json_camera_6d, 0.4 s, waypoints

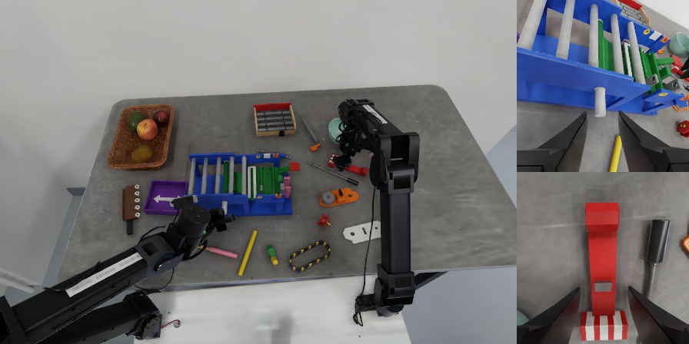R 296 -29 1044, 7 60 80, -49 72 -50, 48. L -113 113 810, 28 -27 92, 90 -26 -35, 29. Camera 865, -1 -57 -82
{"right": {"position": [0.296, -0.029, 1.044], "rotation": [0.870, 0.356, -0.342, -0.489, 0.717, -0.497], "gripper": 0.048}, "left": {"position": [-0.113, 0.113, 0.810], "rotation": [-0.332, -0.928, -0.167, 0.900, -0.259, -0.350], "gripper": 0.029}}

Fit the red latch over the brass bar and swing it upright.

{"right": {"position": [0.296, -0.028, 1.045], "rotation": [0.870, 0.354, -0.344, -0.489, 0.714, -0.502], "gripper": 0.000}, "left": {"position": [-0.113, 0.113, 0.810], "rotation": [-0.332, -0.928, -0.167, 0.900, -0.258, -0.352], "gripper": 0.028}}
